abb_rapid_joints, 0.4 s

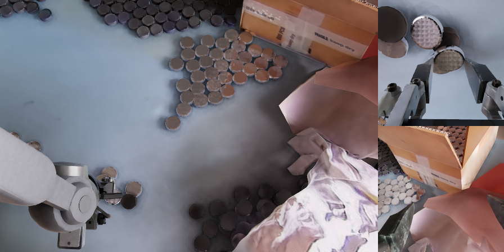R joints -39 -7 1 119 100 -23 12, 541 -321 294, 78 25 -57, 28 -96 -3, 88. L joints 122 60 -41 -131 28 23 30, 340 239 34, 35 3 -94, -8 100 0, 36. Camera 102 13 977, 39 5 -92, 13 -99 0
T_ROB_R: MoveAbsJ [-39.4,-6.6,1.4,119.0,100.2,-23.2,12.0], vmax, fine, tool0;
T_ROB_R: g_MoveTo 88.2;
T_ROB_L: MoveAbsJ [122.1,60.4,-41.4,-131.0,27.7,23.2,29.5], vmax, fine, tool0;
T_ROB_L: g_MoveTo 36.4;

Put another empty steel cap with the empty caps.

T_ROB_L: MoveAbsJ [110.8,57.1,-39.5,-132.3,25.9,13.6,29.1], vmax, fine, tool0;
T_ROB_L: g_MoveTo 27.0;
